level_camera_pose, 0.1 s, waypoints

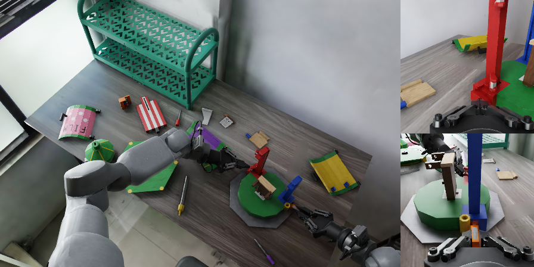R 316 1045 340, -57 49 65, 75 0 66, 13. L 173 1051 496, 91 42 -6, -7 0 -100, 0. Camera 1073, 0 86 52, 100 0 0
R579761335443549565575500566013 L543763374591542494493500400000

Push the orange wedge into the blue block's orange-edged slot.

R580761335443549566576500565000 L543763374591542493493500400002
